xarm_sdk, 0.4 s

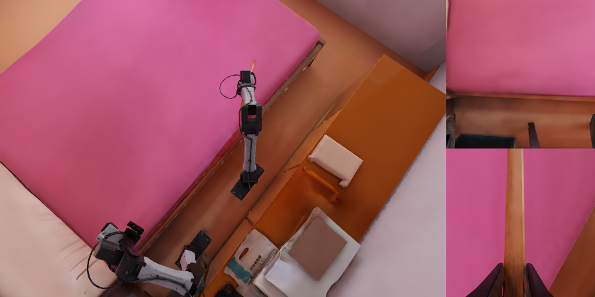R 334 -669 295, 13 -35 -93, -92 -40 2, 17. L 275 281 678, 50 3 -87, 1 -100 -3, 98. Camera 56 -87 1728, 12 -15 -98, -79 -62 0
right.set_servo_cartesian([334.0, -668.9, 294.8, 178.7, -21.8, -66.2])
right.set_gripper_position(147)
left.set_servo_cartesian([275.1, 280.6, 678.3, -178.2, -29.8, -0.2])
left.set_gripper_position(850)

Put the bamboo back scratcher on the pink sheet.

right.set_servo_cartesian([449.5, -607.0, 254.7, 179.8, -26.9, -39.8])
right.set_gripper_position(0)
